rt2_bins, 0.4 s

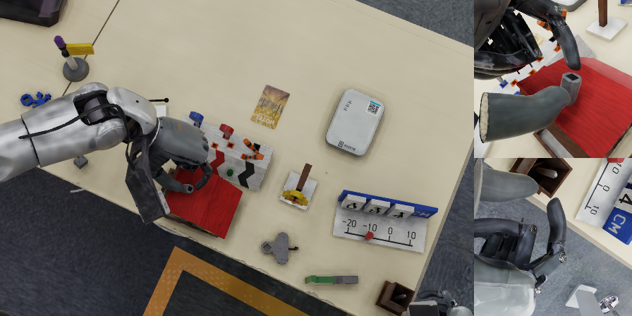R 343 -248 109, 9 76 -65, 98 4 18, 12, tips -38 153 33, -10 162 83, -19 121 31, -40 123 35, -59 115 34. L 335 196 130, -37 -16 -91, -55 83 7, 24, tips 44 -120 85, 40 -151 119, 16 -111 61, -1 -116 67, -23 -112 66. Camera 140 -5 1228, 25 13 -96, 47 -88 0

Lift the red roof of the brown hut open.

0 128 128 128 128 128 128 192 128 128 128 128 128 128 128 128 128 128 128 128 128 128 128 128 127 126 128 127 128 211 128 128 128 128 131 127 128 128 128 128 128 128 128 128 128
